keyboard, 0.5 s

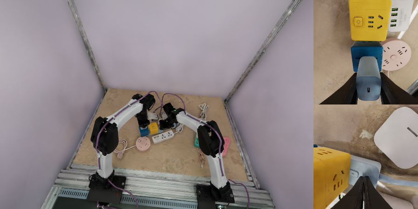R 59 829 457, -41 91 6, 85 36 39, 0. L -67 731 425, -1 100 0, 32 0 -95, 27. Camera 871, 2 77 64, 100 -3 0

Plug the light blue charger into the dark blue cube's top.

L> f27 s1 x27
